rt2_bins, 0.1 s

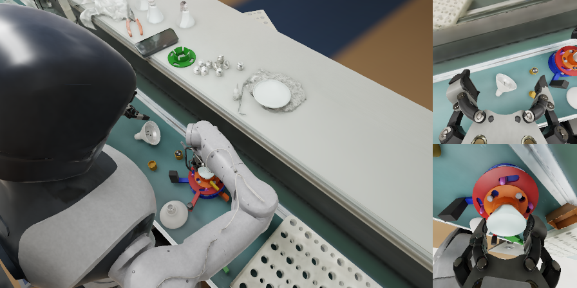R 367 -3 114, -2 -6 -100, 60 -80 3, 80. L 356 350 248, 79 -20 -58, -26 -96 -3, 121. Camera 64 -334 1065, 38 35 -85, 68 -74 0

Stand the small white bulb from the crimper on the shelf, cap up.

0 128 128 136 128 128 128 174 124 123 127 127 124 124 87
